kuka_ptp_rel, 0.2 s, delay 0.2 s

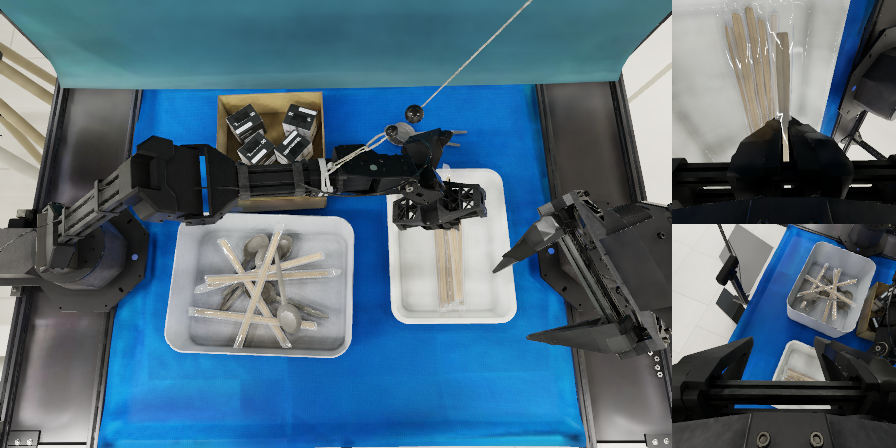R joints 20 -37 21 2 60 -2, -114 -186 373, -27 68 -69, 93 38 1, 70. L joints 8 49 -36 -19 46 -70, 45 -201 75, -15 -55 -82, 0 -83 56, 4. Camera -157 6 832, 26 1 -96, 0 -100 -1

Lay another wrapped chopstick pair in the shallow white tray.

L: PTP_REL {A1 -0.09, A2 1.53, A3 -1.35, A4 0.32, A5 0.00, A6 -0.20}
L: GRIP(26.1)
